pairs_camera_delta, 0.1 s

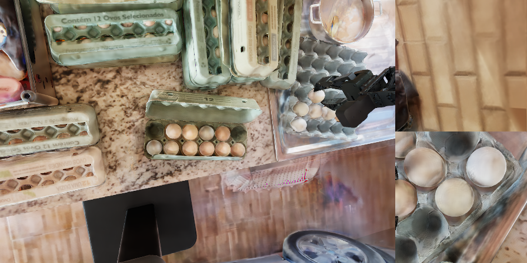R 375 -110 729, -23 -4 97, -60 -78 -18, 40. L -513 -131 294, 10 -96 24, 96 16 24, 95. Camera 694, 23 4 -97

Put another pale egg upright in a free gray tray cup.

R: position x=-1 y=+0 z=+5 rotation rx=-0.1 ry=+0.0 rz=+0.0 grip=-7
